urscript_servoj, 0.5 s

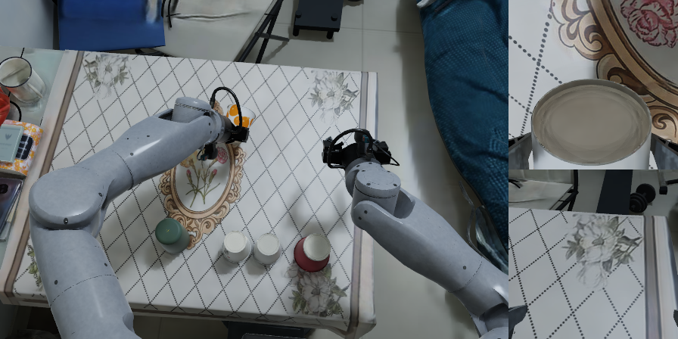R joints -53 -43 33 -113 90 26 -59, 514 -140 183, 76 4 -65, 5 -100 0, 81. L joints 11 -55 20 -68 62 -32 -12, 568 134 73, 37 -30 -88, 25 94 -22, 63. Camera 92 44 1095, 34 3 -94, 8 -100 0
servoj([-0.9272, -0.7429, 0.5765, -1.9643, 1.5634, 0.4610, -1.0366]) # right
rq_move(4) # right
servoj([0.1958, -0.9513, 0.3458, -1.1890, 1.0807, -0.5567, -0.2093]) # left
rq_move(60) # left

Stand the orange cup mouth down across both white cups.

rq_move(0) # right
servoj([0.1424, -0.8850, 0.2698, -1.2880, 0.6100, -0.7194, -0.5043]) # left
rq_move(80) # left
